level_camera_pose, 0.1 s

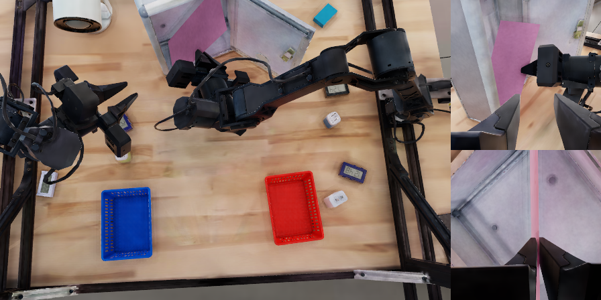R -56 731 376, -33 24 91, -78 -61 -12, 1. L -187 634 247, 70 32 64, 67 2 -74, 26. Camera 848, 0 98 21, 100 0 0
R486683344467524591422439488001 L453659312570532564567502426026

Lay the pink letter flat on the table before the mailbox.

R487682336465524590422439486000
